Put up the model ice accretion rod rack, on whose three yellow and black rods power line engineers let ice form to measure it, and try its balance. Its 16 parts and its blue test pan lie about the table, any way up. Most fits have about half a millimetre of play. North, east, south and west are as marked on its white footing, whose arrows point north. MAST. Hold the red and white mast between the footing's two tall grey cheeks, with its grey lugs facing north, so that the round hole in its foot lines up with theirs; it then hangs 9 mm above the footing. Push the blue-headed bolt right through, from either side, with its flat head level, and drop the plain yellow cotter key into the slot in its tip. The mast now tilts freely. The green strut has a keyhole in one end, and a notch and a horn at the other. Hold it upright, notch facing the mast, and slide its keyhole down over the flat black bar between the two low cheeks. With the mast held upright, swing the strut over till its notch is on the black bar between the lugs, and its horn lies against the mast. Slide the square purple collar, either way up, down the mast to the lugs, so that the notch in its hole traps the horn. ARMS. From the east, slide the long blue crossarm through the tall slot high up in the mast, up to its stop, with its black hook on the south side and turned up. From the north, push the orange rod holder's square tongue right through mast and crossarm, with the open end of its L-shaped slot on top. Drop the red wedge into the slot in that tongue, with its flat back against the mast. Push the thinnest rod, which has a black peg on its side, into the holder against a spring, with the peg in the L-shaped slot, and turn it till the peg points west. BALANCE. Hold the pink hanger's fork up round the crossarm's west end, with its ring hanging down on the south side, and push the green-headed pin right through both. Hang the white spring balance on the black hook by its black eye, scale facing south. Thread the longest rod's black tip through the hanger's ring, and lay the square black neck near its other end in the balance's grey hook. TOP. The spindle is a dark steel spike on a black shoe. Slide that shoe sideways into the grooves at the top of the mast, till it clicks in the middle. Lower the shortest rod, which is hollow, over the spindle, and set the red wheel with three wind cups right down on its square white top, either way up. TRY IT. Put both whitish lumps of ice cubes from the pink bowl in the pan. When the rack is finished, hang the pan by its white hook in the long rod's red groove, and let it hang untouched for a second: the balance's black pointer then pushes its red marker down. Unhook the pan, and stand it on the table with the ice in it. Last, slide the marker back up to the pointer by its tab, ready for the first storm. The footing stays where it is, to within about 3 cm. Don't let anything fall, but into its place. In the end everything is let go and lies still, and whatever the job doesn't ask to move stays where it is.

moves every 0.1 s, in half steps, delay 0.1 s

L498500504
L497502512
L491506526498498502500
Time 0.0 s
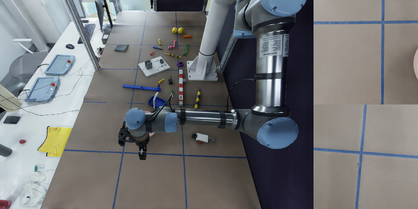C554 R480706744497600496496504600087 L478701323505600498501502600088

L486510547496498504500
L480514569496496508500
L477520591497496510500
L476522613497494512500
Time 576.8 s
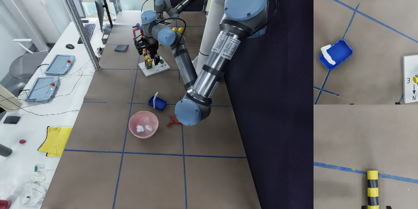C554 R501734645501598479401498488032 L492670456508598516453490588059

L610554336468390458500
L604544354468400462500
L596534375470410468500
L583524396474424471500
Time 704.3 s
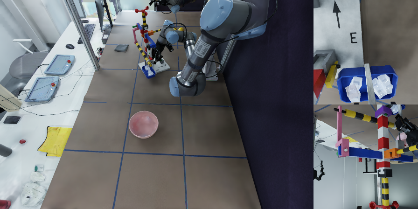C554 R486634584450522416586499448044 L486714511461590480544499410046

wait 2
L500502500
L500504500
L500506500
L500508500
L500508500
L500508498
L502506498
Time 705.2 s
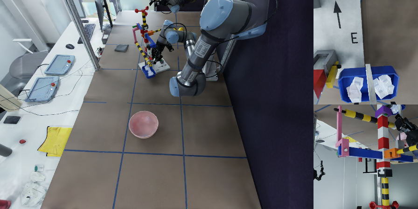C554 R486634584450522416586499448044 L486714512461590480544500410046

L502506498
L502506498
L502504498
L500504498
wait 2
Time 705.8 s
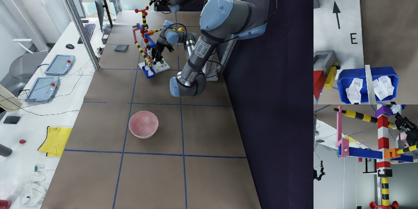C554 R486634584450522416586499448044 L486715511461590480544499410046

hold
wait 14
L500498500500500500460
L500498500500500500460
L500498500500500500460
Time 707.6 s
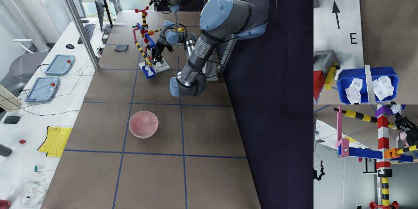C554 R486634584450522416586499448044 L486715511461590480544499410046

hold
L500500500500500500467
L500500500500500500483
L500500500500500500489
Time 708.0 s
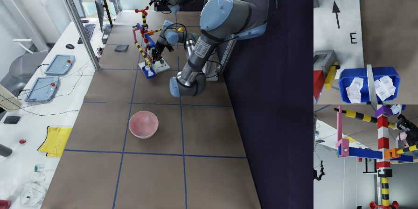C554 R486634584450522416586499448044 L486715511461590480544499410011

L500500500500500500489
L500500500500500500489
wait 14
L502490500
L502478500
L502460500
L504446500
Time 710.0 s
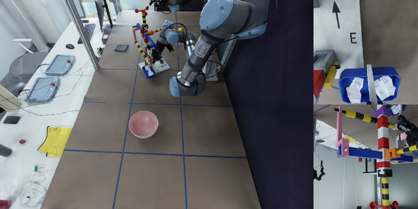C554 R486634584450522416586499448044 L486714511461590480544499410011

L504442502
L506442502
L516454507
L525468513
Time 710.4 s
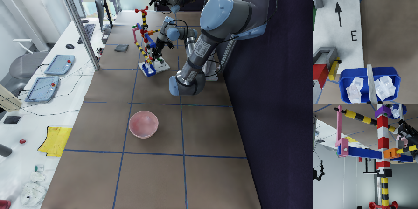C554 R486634584450522416586499448044 L486707511461590480544499410011

L527480513
L532488508500512500490
L536492504498522500490
L538496496498534500490
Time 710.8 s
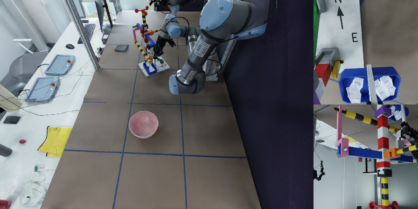C554 R486634584450522416586499448044 L489704513461590480543499410011

L541500486498542500490
L537500484498542500490
L539504482498538500490
L539506480498534500490
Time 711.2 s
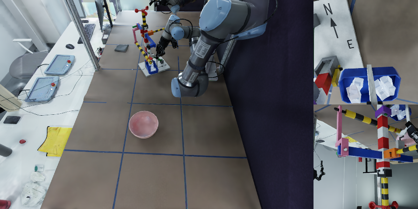C554 R486634584450522416586499448044 L493704511458590486529499404011

L541508478498530500490
L543510478500528500490
L545510478500528500490
L537510482500522500490
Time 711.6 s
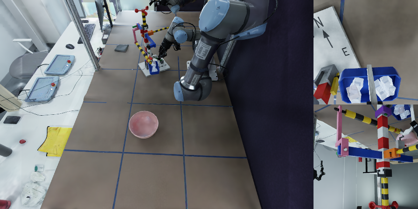C554 R486634584450522416586499448044 L498704509457590491516498401011

L537510482500522500490
L537510482500520500490
L539510480500522500490
L543512480500524500490
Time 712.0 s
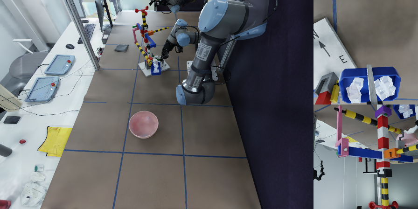C554 R486634584450522416586499448044 L502705507456590495507498400011

L545512478500524500490
L539510482500522500490
L537514480500522500490
L537516480500522500490
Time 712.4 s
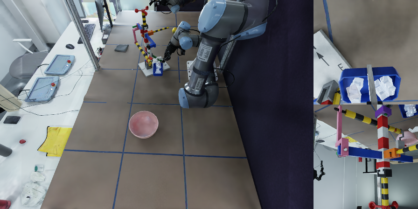C554 R486634584450522416586499448044 L507707504456590499498498400011

L537520478500524500490
L537522476500524500490
L539522476500524500490
L533520480500520500490
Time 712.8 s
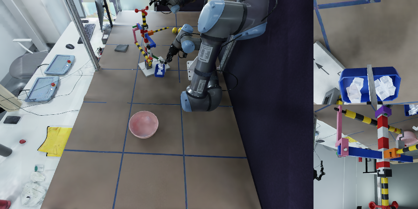C554 R486634584450522416586499448044 L511709502456590503488498401011

L529522480500520500490
L527526479500520500490
L525530479500522500490
L525534477500522500490
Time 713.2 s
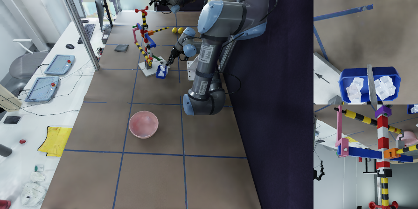C554 R486634584450522416586499448044 L514711499456590507480498402011

L525536477500522500490
L525534477500520500490
L523534479500520500490
L521534481500518500490
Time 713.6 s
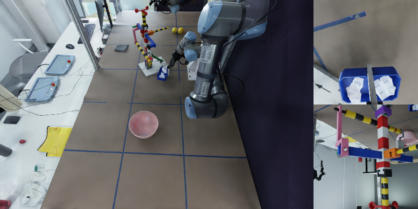C554 R486634584450522416586499448044 L517715497457590511471498404011

L519532483500516500490
L517532483500514500490
L515530485500512500490
L513528485500512500490
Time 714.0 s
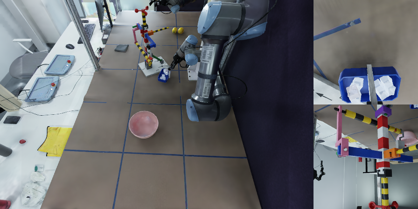C554 R486634584450522416586499448044 L519719495458590514465498406011

L511526487500510500490
L509520489500508500490
L508520494
L506518496
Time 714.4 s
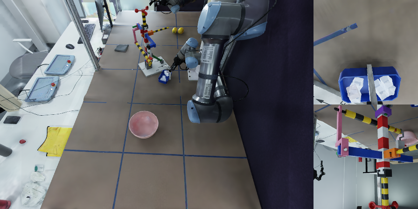C554 R486634584450522416586499448044 L520721493459590516461498408011

L504520496
L504518498
L504518498
L504516498
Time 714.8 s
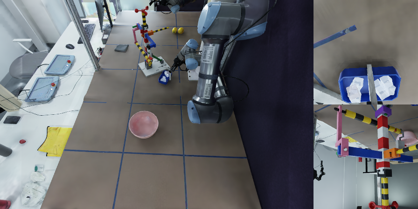C554 R486634584450522416586499448044 L521723493459590516460498408011

L504516498
L502514498
L502514498
L502514498
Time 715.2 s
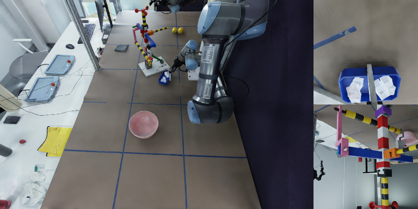C554 R486634584450522416586499448044 L521725493459590516460498408011

L502512498
L502510498
L502510498
L502510498
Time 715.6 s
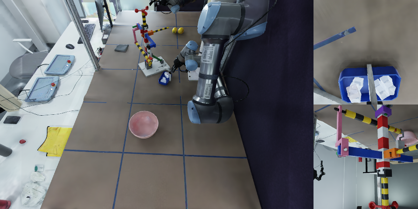C554 R486634584450522416586499448044 L521726493459590516460498408011

L502510500
L502510500
L502510500
L502510500
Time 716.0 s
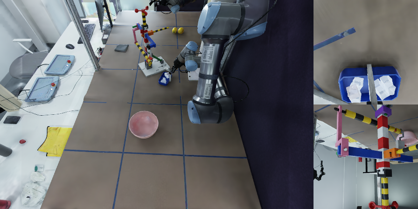C554 R486634584450522416586499448044 L521727493459590516460498408011

L502508500
L502506500
L502504500
hold
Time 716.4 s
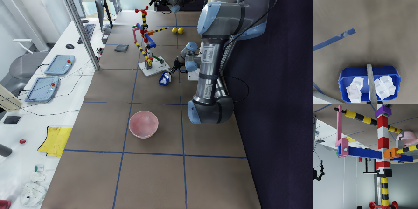C554 R486634584450522416586499448044 L521728493459590516460498408011

hold
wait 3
L500500500500502500525
L500500500500502500525
L500500500498502500525
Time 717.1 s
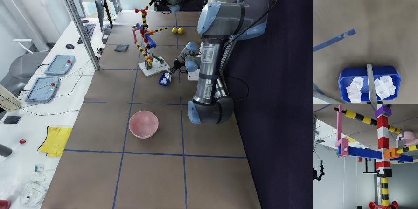C554 R486634584450522416586499448044 L521728493459590516460498408011

L500500500498500500525
L500500500498500500515
hold
hold
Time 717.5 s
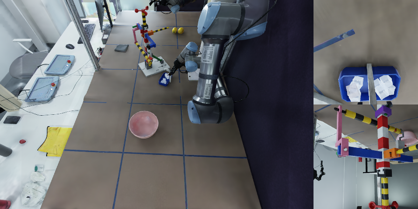C554 R486634584450522416586499448044 L521728492459590516459498409036

hold
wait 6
L506486498
L510474495
L509444487502506502500
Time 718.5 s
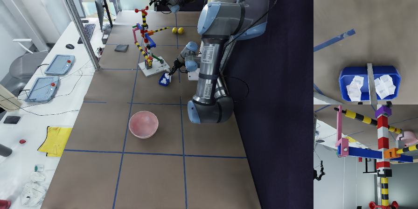C554 R486634584450522416586499448044 L521728493459590516459498409035

L509418481504510502500
L483394475508522506500
L458380470513534509500
L428372468517544513500
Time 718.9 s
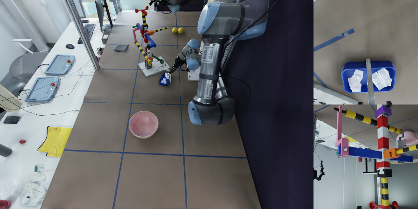C554 R486634584450522416586499448044 L522719491459589519456499410035

L406368465521552515500
L392366464523558517500
L386366464523560519500
L382366462525562519500
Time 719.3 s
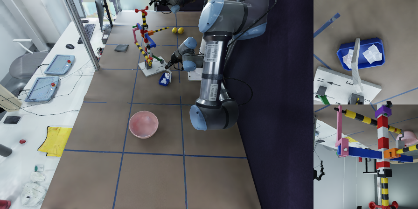C554 R486634584450522416586499448044 L512704487460585535439503421035

L410396471519548515500
L408400469519548515500
L412404469517546515500
L406400469519548515500
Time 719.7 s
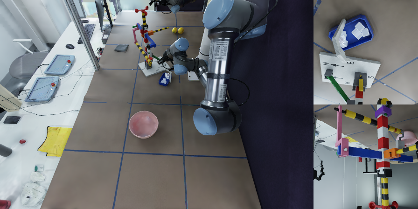C554 R486634584450522416586499448044 L500690484464578551423505437035

L418412472515542513500
L431426476513534511500
L453448482508524508500
L471468487504514506500
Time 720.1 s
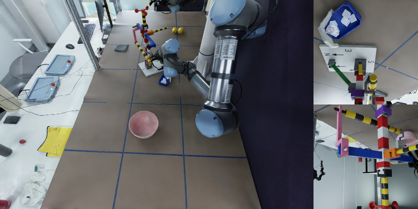C554 R486634584450522416586499448044 L490679481470572562412504452035

L484484493502508504500
L490492495
L494498496
L496500498
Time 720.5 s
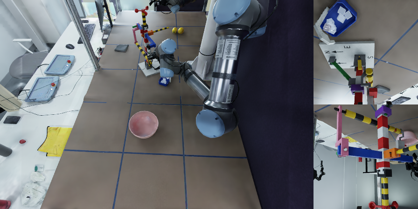C554 R486634584450522416586499448044 L487676480471571564410503456035

hold
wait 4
L498508506
L495514512
L493522518
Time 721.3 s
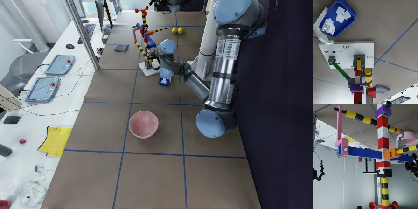C554 R486634584450522416586499448044 L487676480471571564410503456035

L493526522
L493528524
L493526524
L493524522
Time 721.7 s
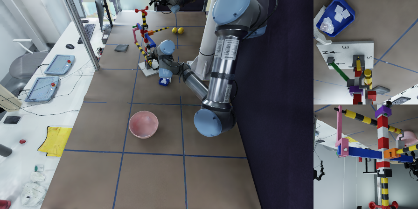C554 R486634584450522416586499448044 L486679482471571564410503456035

L493522520
L495520518
L495518518
L495518516
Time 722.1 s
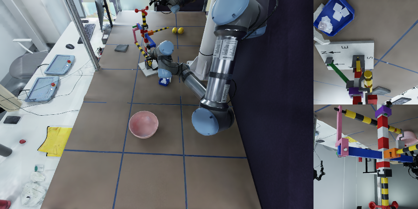C554 R486634584450522416586499448044 L485682484471571564410503456035

L497516514
L497514514
L497512512
L499512512
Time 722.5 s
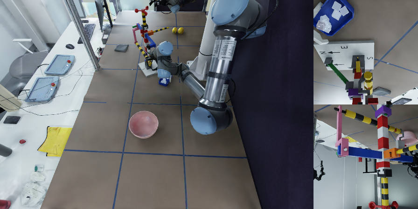C554 R486634584450522416586499448044 L484683486471571564410503456035

L499510510
L499510510
L498508508
L498508508
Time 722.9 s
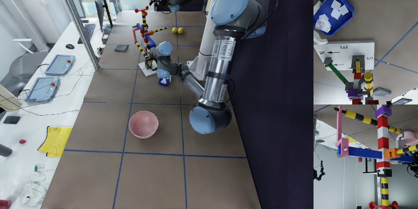C554 R486634584450522416586499448044 L484685487471571564410503456035

L500506506
L500506506
L500506506
L500506506
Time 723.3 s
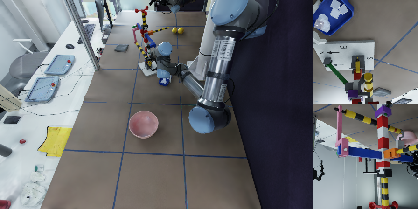C554 R486634584450522416586499448044 L483685488471571564410503456035

L500506508
L500508508
L498508508
L498508508
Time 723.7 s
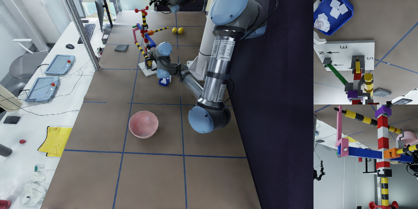C554 R486634584450522416586499448044 L483686488471571564410503456035

L498506506
L500506506
L500504504
L502502504
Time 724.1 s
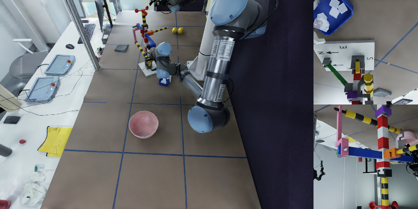C554 R486634584450522416586499448044 L483687489471571564410503456035

hold
hold
L502500502500500498464
L502500500500500498464
L500500500500500498464
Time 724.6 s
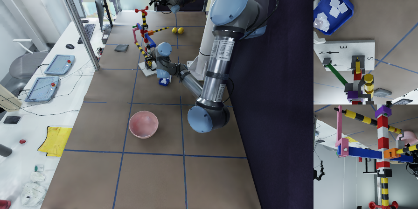C554 R486634584450522416586499448044 L483687489471571564410503456035

hold
L500500498500500500479
L498500498500500500484
L498500498500498500484
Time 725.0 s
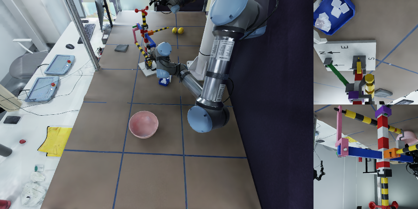C554 R486634584450522416586499448044 L483687489472571564410504456016

L498500498500500500484
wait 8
L500496500
L500490500
L500482500
L500472500
L500466500
L498462500
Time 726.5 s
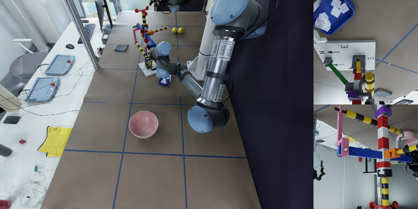C554 R486634584450522416586499448044 L483686489472571564410504456016

L498464502
L498468502
L500478502
L500484502
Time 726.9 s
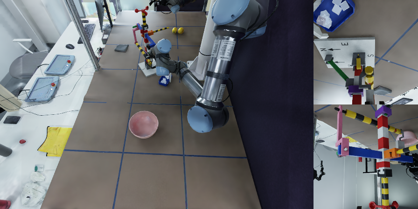C554 R486634584450522416586499448044 L483682489472571564410504456016

L500490500
L500494500
L500496500
hold
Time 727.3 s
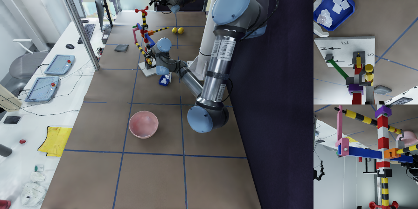C554 R486634584450522416586499448044 L483680489472571564410504456016

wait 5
L500500500500498500522
L500500500500498500522
L500500500500500500522
L500502500500500500522
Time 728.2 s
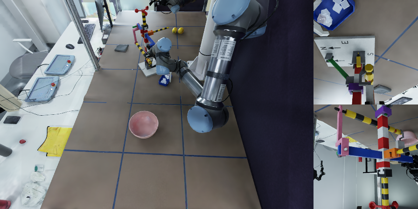C554 R486634584450522416586499448044 L482680489472571564410504456019

L502502502500500500514
hold
hold
hold
